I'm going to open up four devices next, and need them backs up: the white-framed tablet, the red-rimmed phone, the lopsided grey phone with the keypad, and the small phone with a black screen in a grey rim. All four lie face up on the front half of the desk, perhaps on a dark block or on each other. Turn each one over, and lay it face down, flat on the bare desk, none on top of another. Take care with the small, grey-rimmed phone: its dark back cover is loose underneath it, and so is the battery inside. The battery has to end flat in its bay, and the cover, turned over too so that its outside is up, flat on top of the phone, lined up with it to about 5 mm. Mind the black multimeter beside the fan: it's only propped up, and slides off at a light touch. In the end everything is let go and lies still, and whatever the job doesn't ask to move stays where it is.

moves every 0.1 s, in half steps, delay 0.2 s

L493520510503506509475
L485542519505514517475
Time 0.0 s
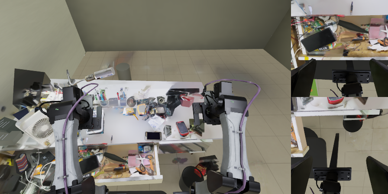C547 R567648345499589545600501500087 L426647338496588547600503504087

L480552525511522529485
L475538529519530537500
L470524535526534544500
L467518540529534547500
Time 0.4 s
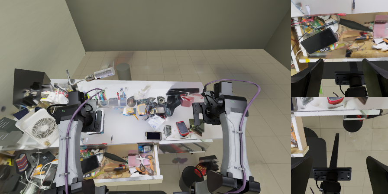C547 R567648345499589545600501500087 L426658339495590544600506498063

L464520543527534549500
L464520546526534550500
L464518546527536552500
L464516546529536550500
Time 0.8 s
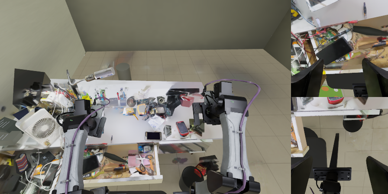C547 R567648345499589545600501500087 L423667342488585551596524482063

L465514547529536550500
L466510549530536552500
L468508550530536552500
L468506550530536552500
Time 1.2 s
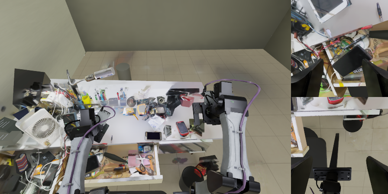C547 R567648345499589545600501500087 L420677346483579559585542468063

L468502553531534550500
L468500553531534550500
L466500552531534550500
L466498552531536550500
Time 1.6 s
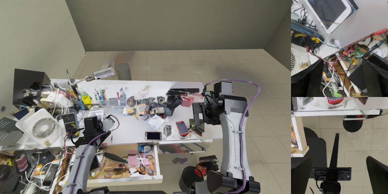C547 R567648345499589545600501500087 L417687349481572567568559457063

L468496553534536550500
L470496556533538549500
L478502558532540547500
L478504558532540547500
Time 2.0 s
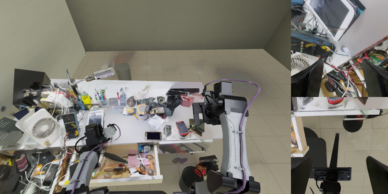C547 R567648345499589545600501500087 L413695353479562575547574452063

L482500556532538545500
L485490553530534540500
L488476551530530535500
L492462544529522528500
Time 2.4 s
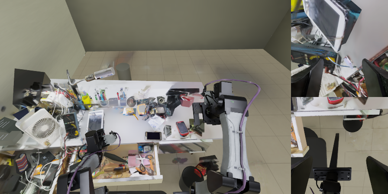C547 R567648345499589545600501500087 L410705356482556581526582449063

L495466535525516520500
L497474528519510515500
L497486523515508510500
L497492517511506509500
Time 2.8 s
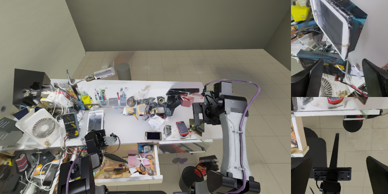C547 R567648345499589545600501500087 L409705361484548586513588454063

L495494515510506507500
L495494515511506506500
L497496514511506506500
L497490511511504506500
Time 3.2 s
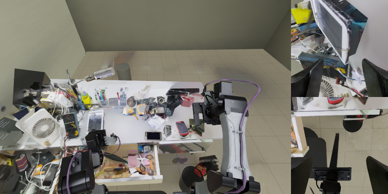C547 R567648345499589545600501500087 L409707362485546587511589455063

L497484508508504506500
L496478510508504506500
L497480508508504506500
L497480508508504506500
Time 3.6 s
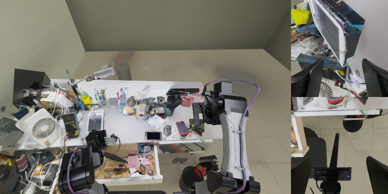C547 R567648345499589545600501500087 L409709363485545588510589456063

L497480508507502504500
L498484507507502504500
L498488504
L498490504
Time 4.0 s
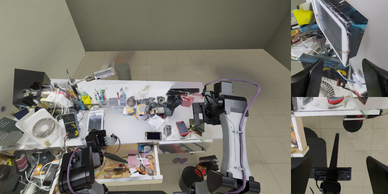C547 R567648345499589545600501500087 L408708363485544589509590457063

L499496501
hold
hold
hold
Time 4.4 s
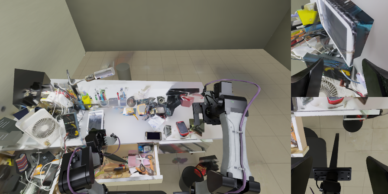C547 R567648345499589545600501500087 L408706364485541590507591459063

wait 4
L494514500499500499477
L487526501499500499477
L484536504499500499486
L486534508
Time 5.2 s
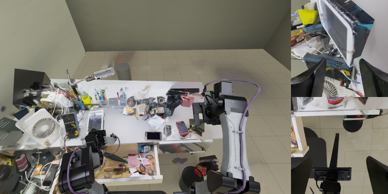C547 R567648345499589545600501500087 L408707364485542590507591459047

L491516511
L493502518
L492494524507500502500
L492496527
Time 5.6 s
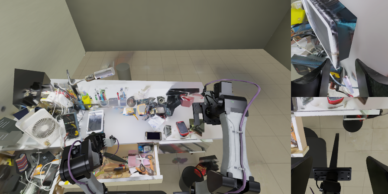C547 R567648345499589545600501500087 L405714364485544588509590456040

L491492531
L492490532
L492490532
L495492527
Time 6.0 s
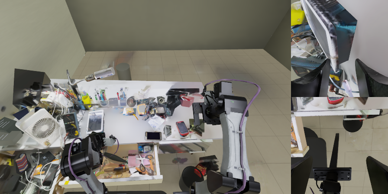C547 R567648345499589545600501500087 L405715365485544589509590457040

L498492521
L498494516
L498494516
L498494516
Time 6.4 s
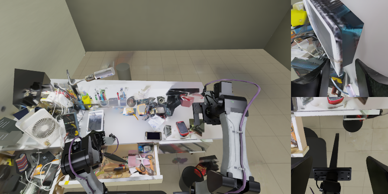C547 R567648345499589545600501500087 L404714368485543589508590458040

L500494514
L498496510
L498500504
hold
hold
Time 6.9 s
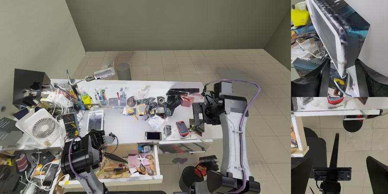C547 R567648345499589545600501500087 L403713369485542590508591459040

hold
hold
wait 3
L500502500497500500460
L500502500497500500460
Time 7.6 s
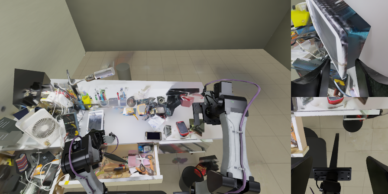C547 R567648345499589545600501500087 L404713369485542590508591459040

L500502497497500500480
L502506496497500500487
L502506496497500500487
L502506496497500500487
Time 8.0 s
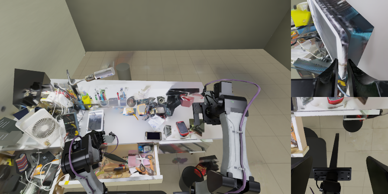C547 R567648345499589545600501500087 L403713370485541590509591460014

L510506487497494500490
L519506479497488500490
L529506467497480500490
L534506454496476498490
L528508451496476498490
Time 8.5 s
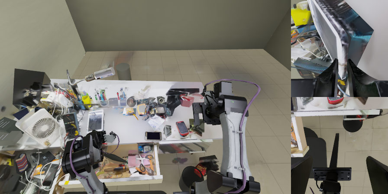C547 R567648345499589545600501500087 L405713370482541590510591460014

L519508454496476498490
L505510462496482498490
L496510467496486498490
L491510473496490498531
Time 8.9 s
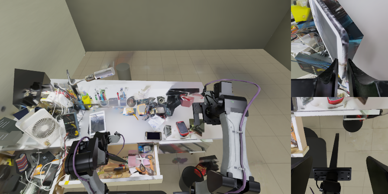C547 R567648345499589545600501500087 L411712366475540588512591461014

L489510474494492500531
L489508477497492500525
L492498486500494500500
L495492491
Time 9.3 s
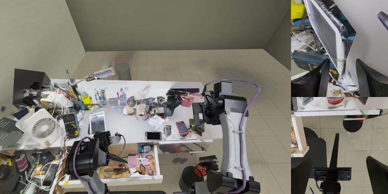C547 R567648345499589545600501500087 L411714364473543586514590459043

L496488498
L497490500
L496498510
L494502520
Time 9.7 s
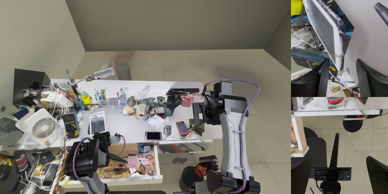C547 R567648345499589545600501500087 L411714363471543585514590459043

L492502527
L489502529
L489508529
L488512525
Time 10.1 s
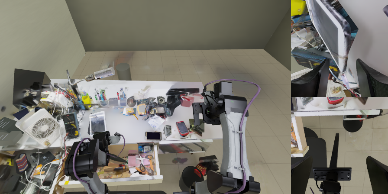C547 R567648345499589545600501500087 L410713364471542586514591461043

L491514525
L490514527
L494516522
L497516517
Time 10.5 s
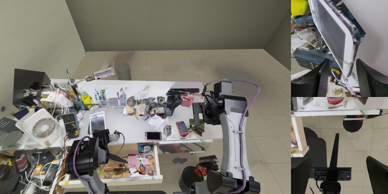C547 R567648345499589545600501500087 L409712367470541586514591461043

L498516513
L498514513
L500514511
L498514513
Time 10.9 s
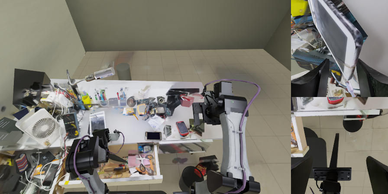C547 R567648345499589545600501500087 L409712368470541586515591461043

L500510508
L500506506
L501502504
L504502504
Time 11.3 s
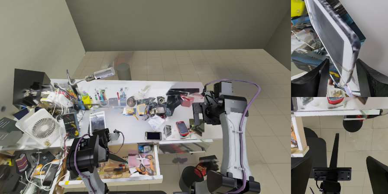C547 R567648345499589545600501500087 L408714369469542585515591460043

L503500503
hold
hold
hold
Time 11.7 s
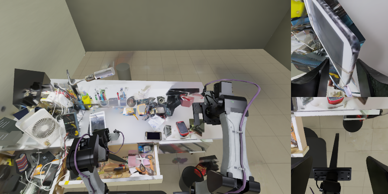C547 R567648345499589545600501500087 L408714369470543585515590460043

hold
L503498506501504501500
L504498513501506501500
L505496517501508501500
L504494518503508500500
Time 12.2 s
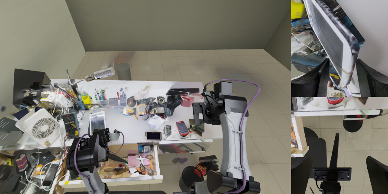C547 R567648345499589545600501500087 L409714369471543586514590460043

L503496511501506501500
L503502506
L503496500
L501488499
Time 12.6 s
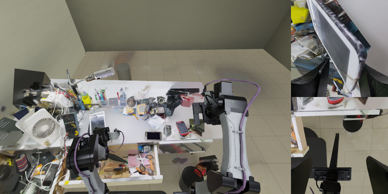C547 R567648345499589545600501500087 L409713372474542587513591460043

L501478499
L503466500
L501446504506500500494
L500434506506500500494
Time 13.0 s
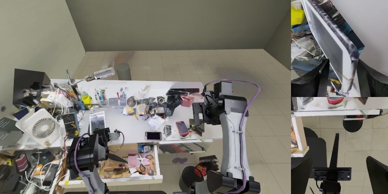C547 R567648345499589545600501500087 L409715371474545586513590457043

L500430506506500500490
L498422510508500500493
L497420514510500502489
L497418517510500502492
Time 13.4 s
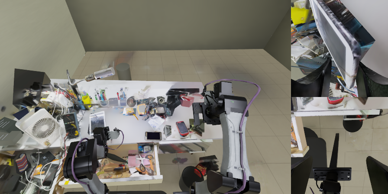C547 R567648345499589545600501500087 L409709371475546585513589456035

L495422515510500502488
L495426515510500502492
L494436514510500502477
L495442513510500502481
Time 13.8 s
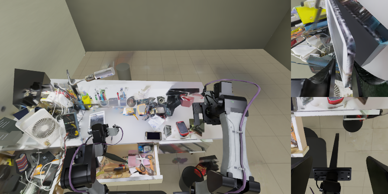C547 R567648345499589545600501500087 L409702373475546585513589456021

L497452508510500502490
L499480496501498499493
L499454496504498499493
L497426497504496499493
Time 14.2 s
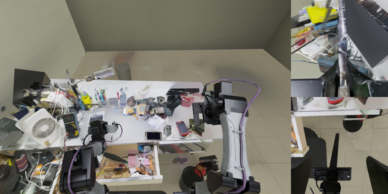C547 R567648345499589545600501500087 L409696375475543587511590459008

L513398493504502499493
L528372492507506499493
L555378491510510499493
L576392496513512499493
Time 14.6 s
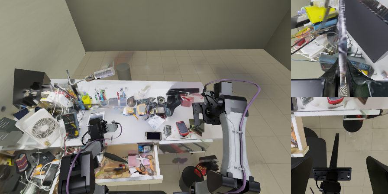C547 R567648345499589545600501500087 L409692374476549584512587453008

L579412499514512500493
L578430495514510500493
L569430492517506500493
L561422494520502500493
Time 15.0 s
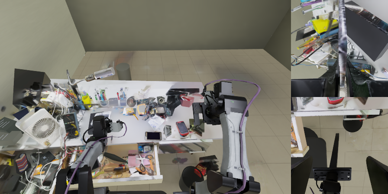C547 R567648345499589545600501500087 L421686372486554583508584447008

L565422496523502500493
L567426494523500500493
L561428497524498499493
L561430497523498498493
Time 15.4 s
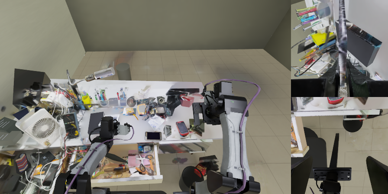C547 R567648345499589545600501500087 L434687369494558581504581442008

L551432498524496496493
L547432500524496496493
L537428504526494495493
L527426508528492495493
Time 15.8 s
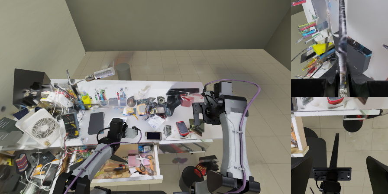C547 R567648345499589545600501500087 L447688366499561579499579439008

L521424510528490495493
L518424513528490495493
L517424515528490495493
L512426516528490495493
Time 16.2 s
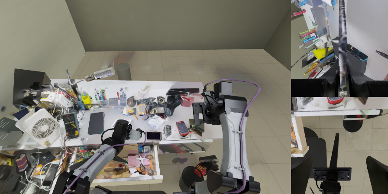C547 R567648345499589545600501500087 L453689364501562578497578438008

L512426516528490495493
L512428516527490494493
L514430517527490494493
L509430519527490494493
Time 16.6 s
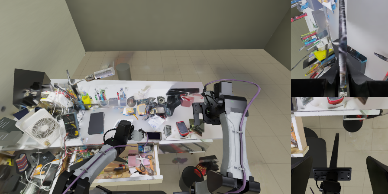C547 R567648345499589545600501500087 L456689363502562578496578438008

L502430520526474472493
L498432521525460451493
L498432521526440420493
L497436520525426399493
